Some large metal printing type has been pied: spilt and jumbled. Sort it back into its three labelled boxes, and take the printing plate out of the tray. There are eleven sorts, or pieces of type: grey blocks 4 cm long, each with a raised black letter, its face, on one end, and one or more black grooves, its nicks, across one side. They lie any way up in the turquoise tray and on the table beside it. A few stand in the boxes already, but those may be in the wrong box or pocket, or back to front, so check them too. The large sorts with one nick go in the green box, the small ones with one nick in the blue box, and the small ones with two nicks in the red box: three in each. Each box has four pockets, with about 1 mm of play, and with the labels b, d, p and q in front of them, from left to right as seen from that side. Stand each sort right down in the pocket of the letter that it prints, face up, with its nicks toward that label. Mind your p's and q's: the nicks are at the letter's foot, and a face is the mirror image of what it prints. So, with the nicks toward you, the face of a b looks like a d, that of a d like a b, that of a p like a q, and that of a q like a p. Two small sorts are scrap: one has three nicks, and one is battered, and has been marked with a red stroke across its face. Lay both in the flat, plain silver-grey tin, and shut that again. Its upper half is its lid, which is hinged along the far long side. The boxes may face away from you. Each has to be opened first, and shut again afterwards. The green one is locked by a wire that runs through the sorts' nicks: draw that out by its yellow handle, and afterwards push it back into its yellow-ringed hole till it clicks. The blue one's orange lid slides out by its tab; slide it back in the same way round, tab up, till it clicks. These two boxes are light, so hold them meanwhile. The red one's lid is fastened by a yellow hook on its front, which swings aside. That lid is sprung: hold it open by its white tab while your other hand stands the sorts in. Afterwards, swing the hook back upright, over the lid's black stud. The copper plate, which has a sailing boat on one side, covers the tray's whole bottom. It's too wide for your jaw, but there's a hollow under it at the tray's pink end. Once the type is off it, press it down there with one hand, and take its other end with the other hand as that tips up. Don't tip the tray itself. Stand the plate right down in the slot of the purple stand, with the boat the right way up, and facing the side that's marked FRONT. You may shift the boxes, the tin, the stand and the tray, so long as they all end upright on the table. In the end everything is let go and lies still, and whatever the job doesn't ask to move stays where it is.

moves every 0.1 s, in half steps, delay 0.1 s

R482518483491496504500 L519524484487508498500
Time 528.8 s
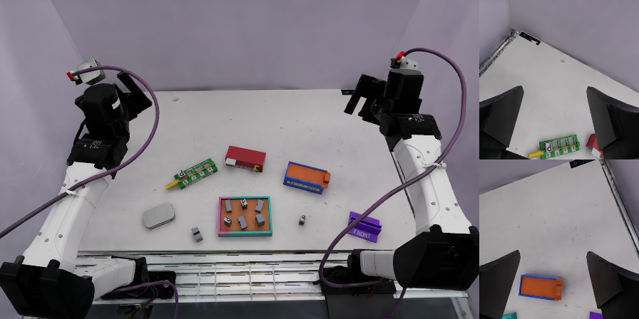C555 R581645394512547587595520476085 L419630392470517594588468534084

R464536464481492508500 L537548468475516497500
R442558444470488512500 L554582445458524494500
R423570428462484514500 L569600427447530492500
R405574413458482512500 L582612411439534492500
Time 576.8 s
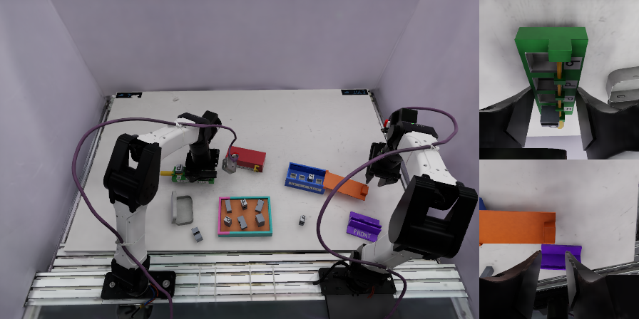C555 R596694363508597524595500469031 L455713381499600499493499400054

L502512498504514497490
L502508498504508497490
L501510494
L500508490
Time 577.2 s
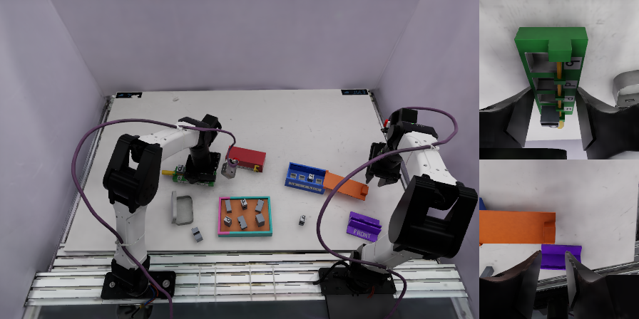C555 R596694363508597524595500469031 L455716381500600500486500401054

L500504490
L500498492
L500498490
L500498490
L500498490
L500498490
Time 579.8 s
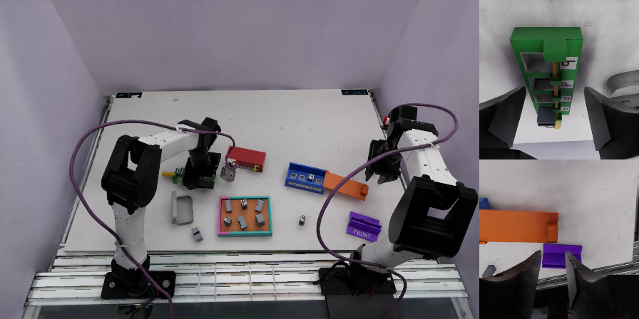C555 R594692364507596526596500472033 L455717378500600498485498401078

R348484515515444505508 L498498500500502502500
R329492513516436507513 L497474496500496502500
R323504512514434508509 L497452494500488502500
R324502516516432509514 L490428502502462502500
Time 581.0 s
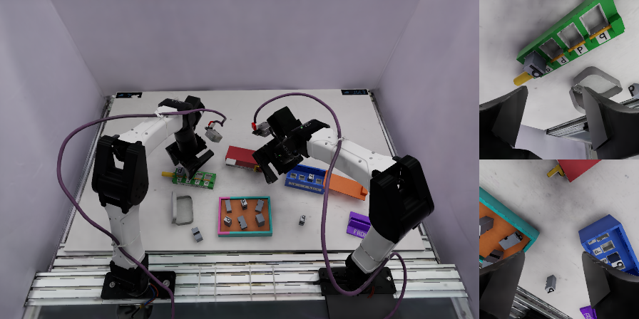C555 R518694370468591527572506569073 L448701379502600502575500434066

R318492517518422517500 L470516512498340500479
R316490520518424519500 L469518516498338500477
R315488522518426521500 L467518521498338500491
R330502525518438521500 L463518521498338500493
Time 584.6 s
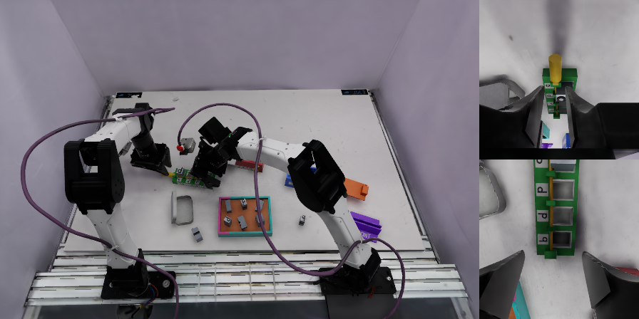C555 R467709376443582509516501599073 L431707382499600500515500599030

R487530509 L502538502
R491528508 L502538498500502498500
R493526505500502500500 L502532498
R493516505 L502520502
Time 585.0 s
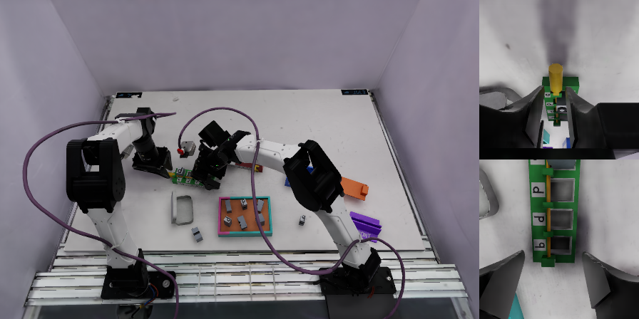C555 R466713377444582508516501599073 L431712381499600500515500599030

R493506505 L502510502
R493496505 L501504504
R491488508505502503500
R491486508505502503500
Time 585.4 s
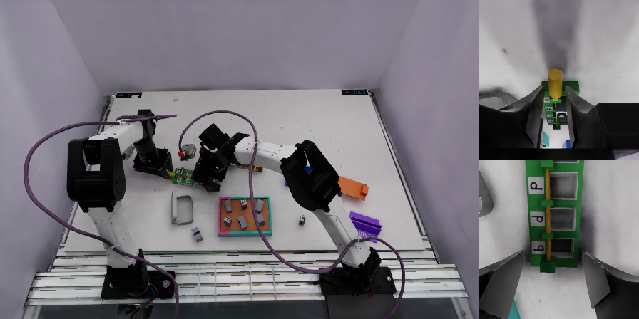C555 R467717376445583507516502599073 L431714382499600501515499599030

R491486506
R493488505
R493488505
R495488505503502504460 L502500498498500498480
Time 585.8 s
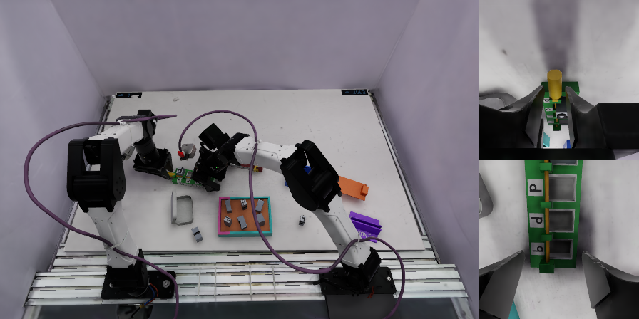C555 R466716377444583508516501599073 L431714382499600501516499599030

R494490503502502502460 L502500500498500498480
R496490501502502502460 L502500500498500498485
R496490501502502502460 L502498500500500498494
R496490503502502502460 L500498500500500500494
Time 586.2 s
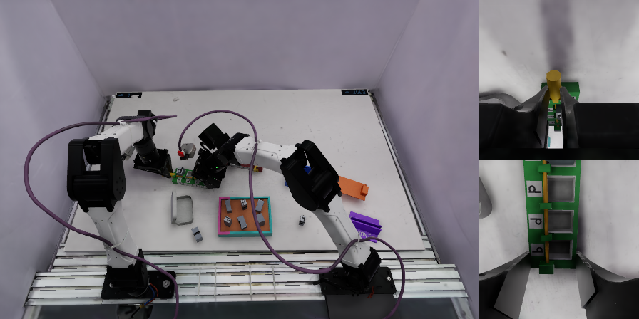C555 R466716377444582509517501599054 L431714382499600501516499599016

R496490501502500502460 L500498500498500500494
R496490501 L500498498498500500504
R496490501
R496492501 L494496503500500500500
R496490501 L489494506502502500500
R496492501 L478496504500502500500
R498492502 L470498502
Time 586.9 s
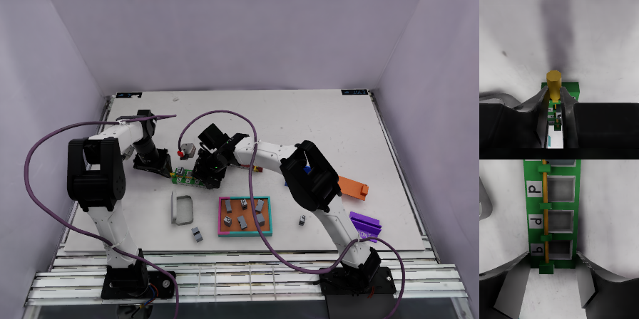C555 R466716377444582509517501599054 L431714382500600501517499599016

R501492504 L456498505500502502500
R503492504 L442498507
R505494505 L425498513501504506500
R505494505 L421496513501504506500
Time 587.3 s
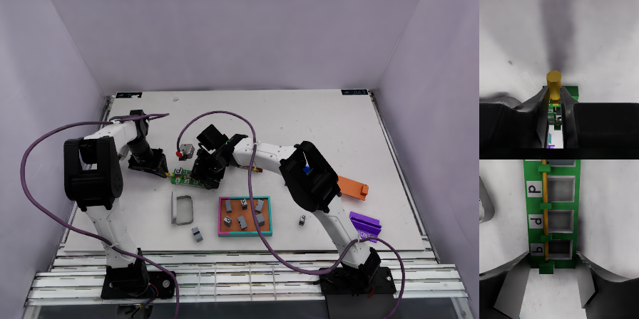C555 R465716377444582510517500599054 L426714382503600500516500599016

R504494501 L423496513502504508500
R502494500 L423496513502504508500
R502494500 L421496513502504508500
R502494500 L425494515502506508500
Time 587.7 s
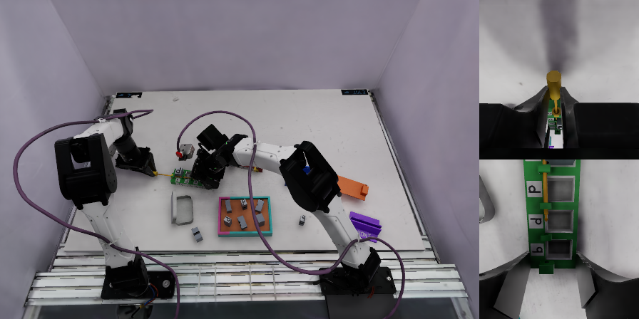C555 R465716377444582510517500599054 L415715383503600499515500599016

R502494500 L443494511502506508500
R502496500 L451492512503504507500
R502496500 L461492510503504506500
L462490512503504506500
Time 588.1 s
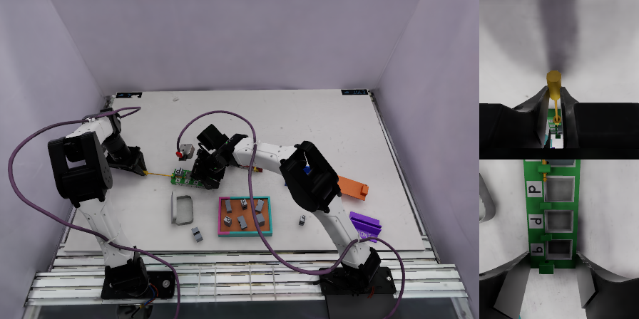C555 R465716376444582509517500599054 L407715384503600499516501599016

L462492512503502506500
L469490510503502506500
L476490511503502506500
L476490511503502507500
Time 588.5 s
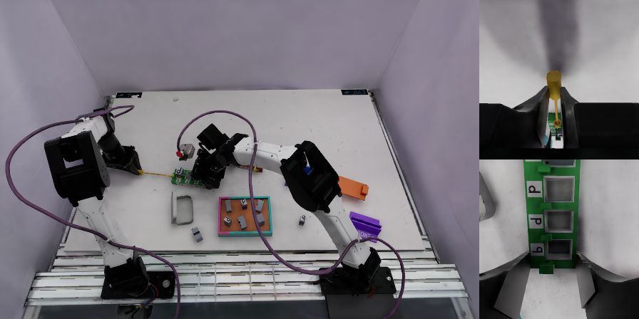C555 R466716376444583509516500599054 L402715385503600499516501599016

L474490511503502507500
L472492512503500507500
L474492511503500507500
L480492510503500506500
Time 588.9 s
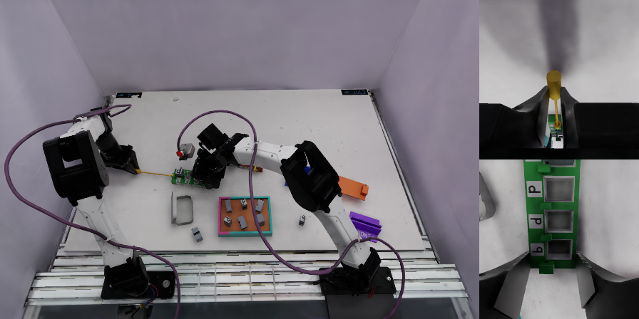C555 R466715377444582509516500599054 L400715386503600499516501599016

L485492509503502506500
L488492511503502507500
L490490510503502507500
L490492510505500507500
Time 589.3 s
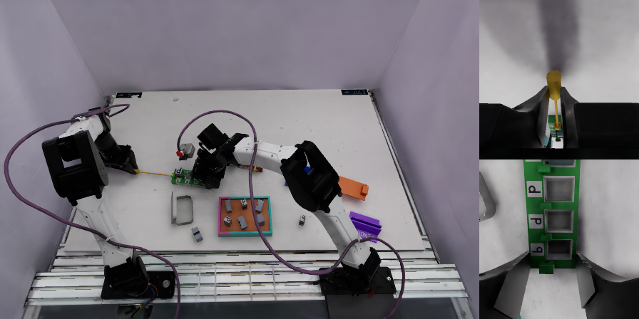C555 R466715376444582509516500599054 L399715386503600499516501599016

L490492510505500505500
L493494507503500506500
L493494507503500506500
L493494507
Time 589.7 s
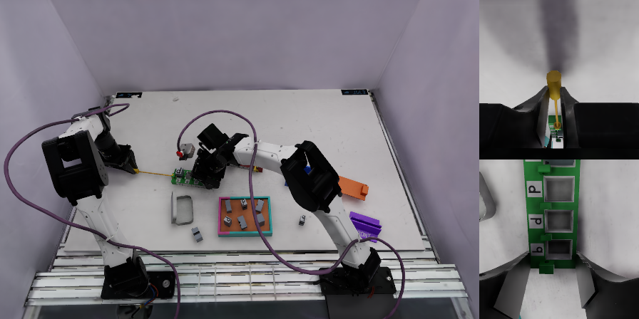C555 R466715376444582509516500599054 L399715386502600499516501599016

L495494505
L497496505
L498496502
L498496502
L496496503
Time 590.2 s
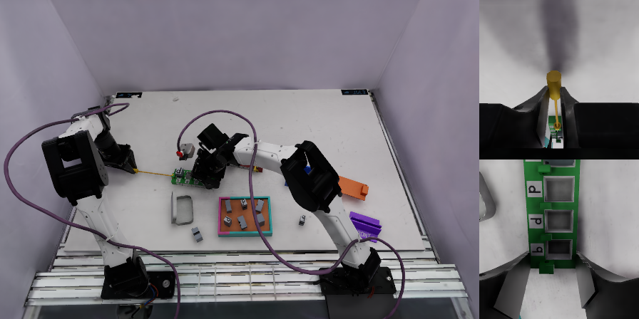C555 R466715377444582509516500599054 L398715386501600499516501599016

L496496503
L498496502
L500496502
L500496502
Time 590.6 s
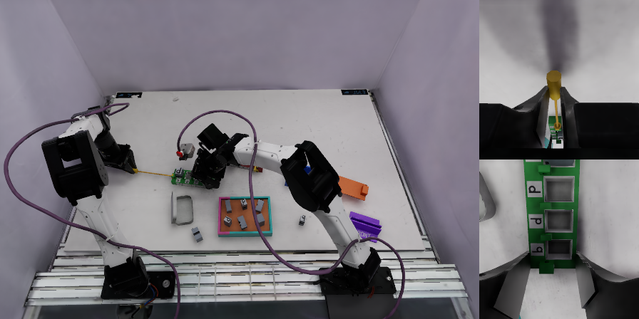C555 R465715377444582509516500599054 L398715386500600499516501599016

L498496502
L500496502
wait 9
L498500500
L496500501
hold
hold
hold
hold
R500496500 L498500500500500498515
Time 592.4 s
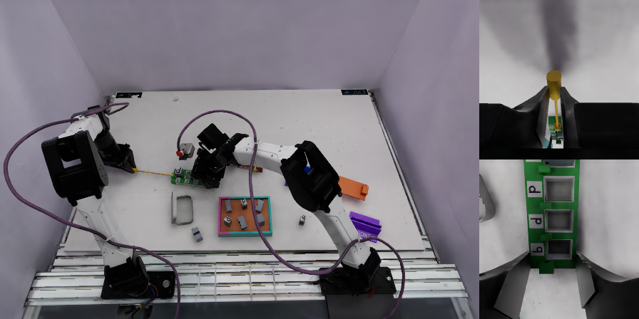C555 R465715377443582509516500599054 L398714386499600500516501599016

R500490500 L500500500500500498515
R500490500500500500521 L503502493497500496513
R500490500500500500521 L507504482493500495500
R500490502502500500520 L509480474491500494500
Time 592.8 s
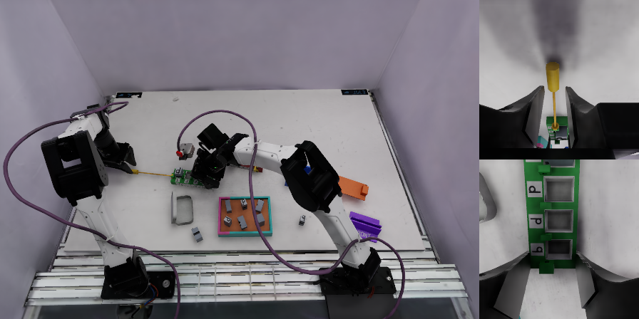C555 R465715377443582509516500599063 L397714387499600501516499599030

R502496502 L514454467488500492500
R508510498499502494500 L510414478491500496500
R513520495496502491500 L506380491497502496500
R531508490493500485500 L504384497502502498500
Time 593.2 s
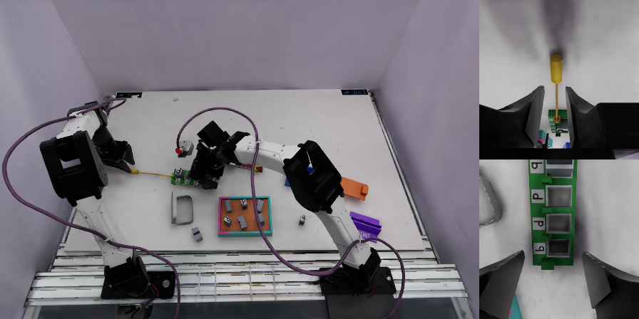C555 R464712377441580510515500599074 L397708387499600499516501599030

R546496485492500479500 L507406493500502498500
R569462466493492467500 L513452475493502495500
R585426453500484459500 L515486471488502492500
R609404434505470444500 L515502471489502494500
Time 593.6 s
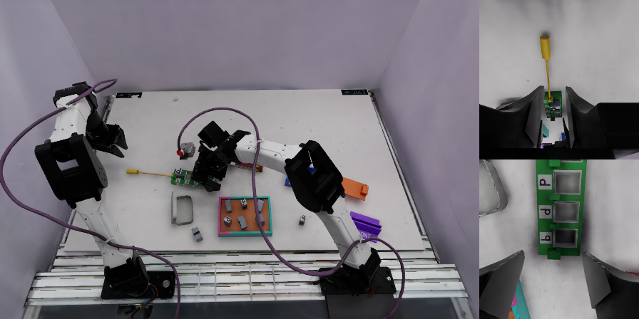C555 R468710374446584506514502599074 L396693390497600505516495599030

R633402417509458429500 L512502477491502494500
R635420398509446419500 L511504482493502495500
R632440382507436411500 L511502482493502495500
R615476388506440417480 L509502484493502495500
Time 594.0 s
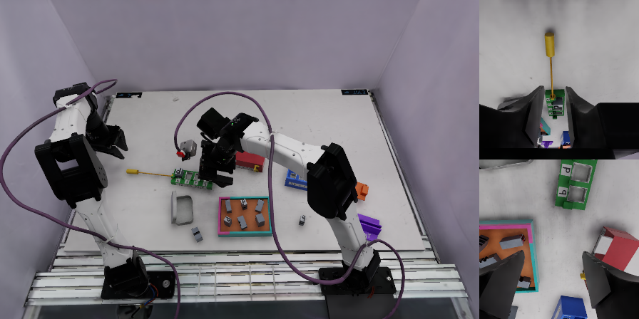C555 R480691366462593505496493600074 L396693389498600503516497599030

R599498403506444427480 L509504486495502495500
R585534434503460442469 L506504491
R576566461501474453483 L505504495
R567580477496486460488 L504502497
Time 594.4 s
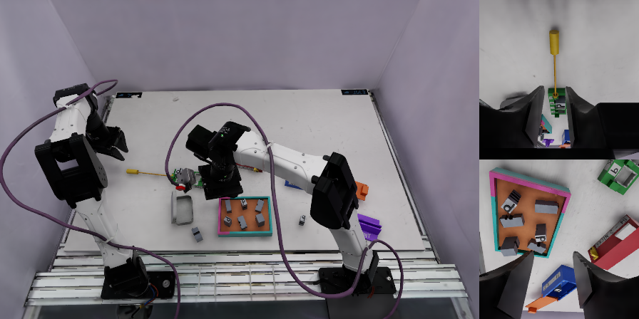C555 R488689351484599501470494595045 L397693387499600501516499599030

R555578489498492468500
R534552495500494478500
R524538499500496482500
R522524500501496484500
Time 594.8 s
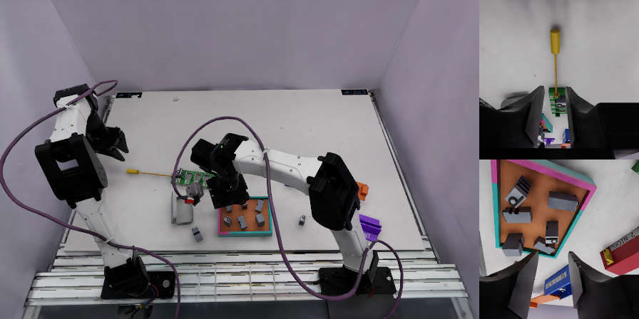C555 R493696349493600499466498594039 L397693387500600500516500599030

R522522498501496484500
R526522497500496482500
R526522497500496482500
R526520495499496482500
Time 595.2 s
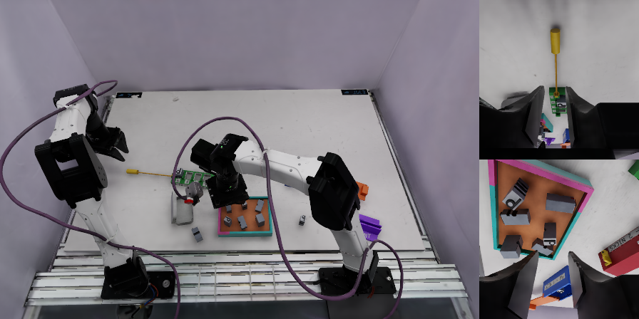C555 R493697350492600500466497594039 L397694387500600500516500599030

R523520491497498484500
R518518490497498486500
R513518491496500489500
R505514495497500493500
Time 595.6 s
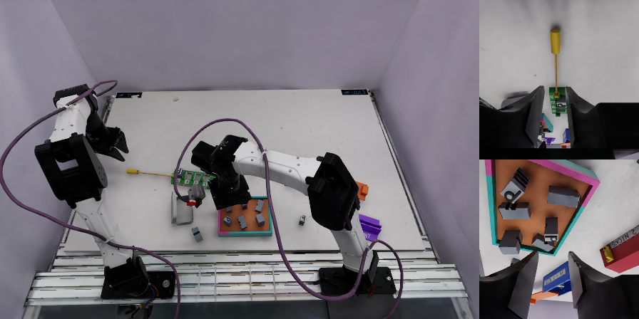C555 R495698350497600501465498594039 L397694387500600500516500599030

R502510498
hold
R494494501
R494494501
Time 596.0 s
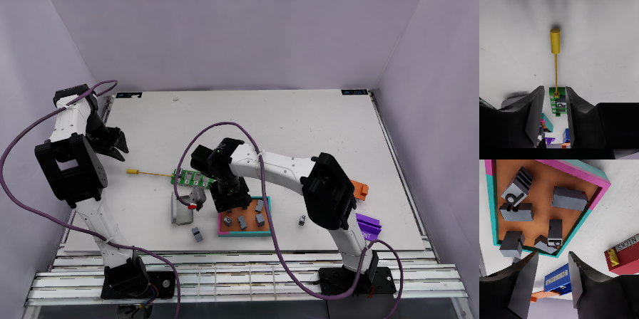C555 R496700349501600499465501593039 L397694387500600500516500599030

R496494501
R496494501
R496494503
R496494503
R496494503
R496494503
R496494503
R496494503
R498494502
R496494503
R491504504503498504500
R485512507505496507500
R489524504505494505500
R490536502503494504500
R499542494
R505542493500494498500
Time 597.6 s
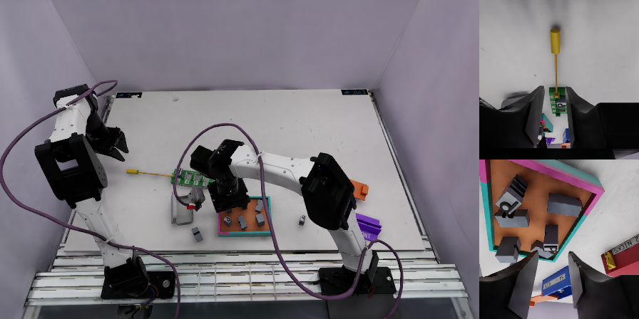C555 R494702350499600501464499593039 L397694387500600500516500599030

R503534495
R503524495
R502518498
R503516495
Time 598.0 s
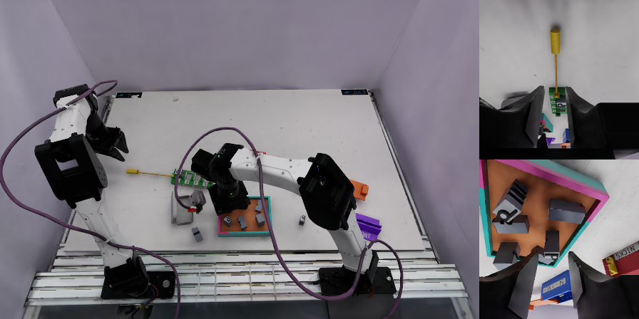C555 R494704349498600501463499593039 L397694387500600500516500599030

R505516495
R505516495
R505514495
R502508498
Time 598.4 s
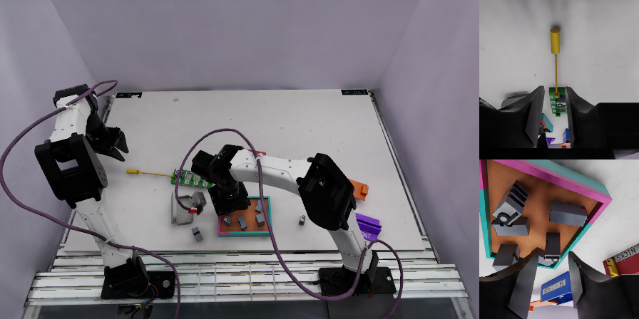C555 R495706349499600500463499593039 L397694387500600500516500599030

R500504500500500500462
R500502502500500500462
R500502500500502500474
R502502500500502498482
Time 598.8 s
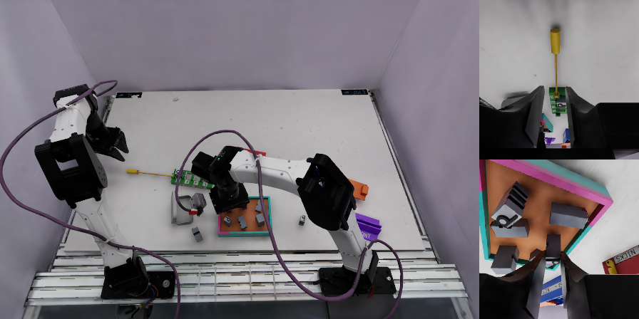C555 R495706349499600501462499592019 L397694387500600500516500599030

R502502500500502498482
R502502498500502498482
R507500495497502496490
R513500491495500495490
R509476494497502496490
R507452497
R525434511500510500490
R538420529503516504490
R588430542500528502490
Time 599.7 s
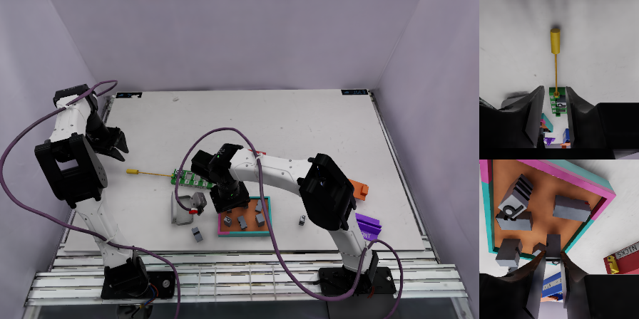C555 R496703349501600500462500592019 L397693387500600500516500599030

R630434552500538500490
R659438563500548502490
R671446560500550500490
R666454559500548500490
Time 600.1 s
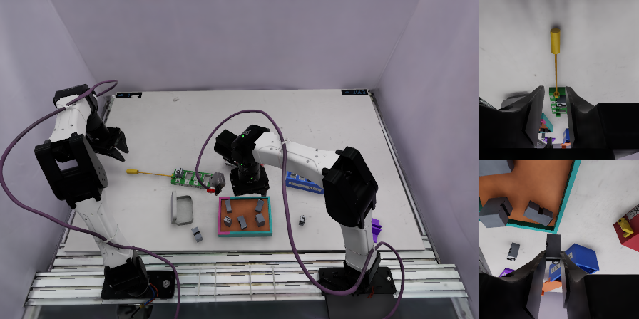C555 R513696357500600501479499598019 L397693387500600500516500599030

R664460556500546500490
R662464558500546502490
R659464561500546502490
R641482556502540502490
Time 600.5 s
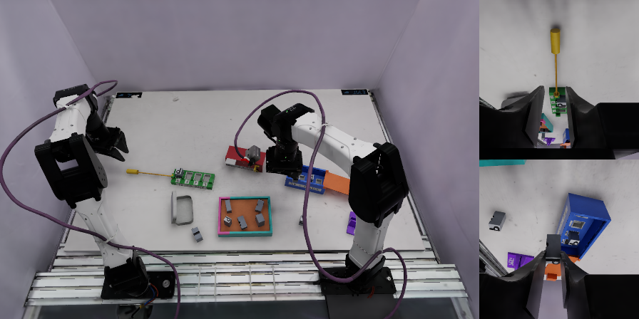C555 R538691368500600501507499600019 L397693387500600500516500599030

R622500550502534502490
R576516532503520504490
R544534518503510504490
R517544505500502502490
